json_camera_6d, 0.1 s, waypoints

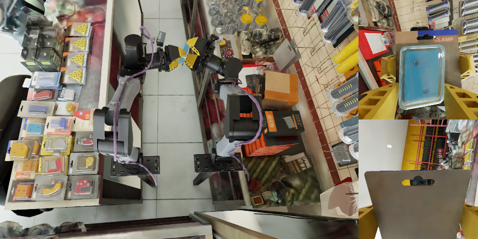R 31 -259 827, -90 -44 -6, -17 20 97, 91. L 7 -231 828, 97 -18 19, 16 -15 -98, 53. Camera 994, 3 -35 -94
{"right": {"position": [0.031, -0.259, 0.827], "rotation": [0.411, -0.875, 0.254, -0.168, 0.202, 0.965], "gripper": 0.091}, "left": {"position": [0.007, -0.231, 0.828], "rotation": [-0.209, -0.971, 0.118, 0.159, -0.152, -0.976], "gripper": 0.053}}

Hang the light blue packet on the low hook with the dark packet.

{"right": {"position": [0.031, -0.259, 0.827], "rotation": [0.410, -0.876, 0.255, -0.166, 0.203, 0.965], "gripper": 0.082}, "left": {"position": [0.007, -0.231, 0.827], "rotation": [-0.207, -0.972, 0.110, 0.170, -0.146, -0.975], "gripper": 0.066}}
